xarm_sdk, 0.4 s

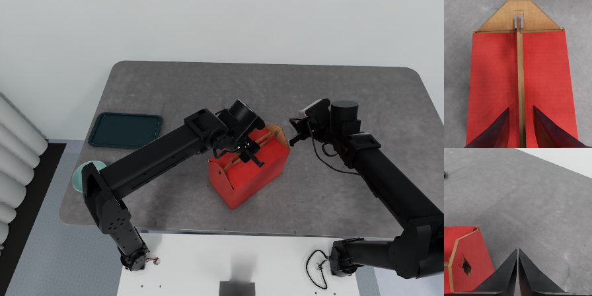R 378 -165 207, 68 53 -51, 62 -79 -1, 0. L 279 -29 209, 35 -44 -83, -78 -62 0, 19. Camera -137 34 872, 53 2 -85, 3 -100 -1
right.set_servo_cartesian([378.2, -164.8, 207.4, -179.4, -59.4, 37.6])
right.set_gripper_position(0)
left.set_servo_cartesian([278.9, -29.3, 209.3, -179.7, -34.4, -51.6])
left.set_gripper_position(182)

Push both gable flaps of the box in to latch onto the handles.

right.set_servo_cartesian([378.0, -164.5, 207.3, -179.4, -59.5, 37.7])
left.set_servo_cartesian([249.2, 10.1, 244.5, -179.6, -35.9, -51.6])
left.set_gripper_position(194)
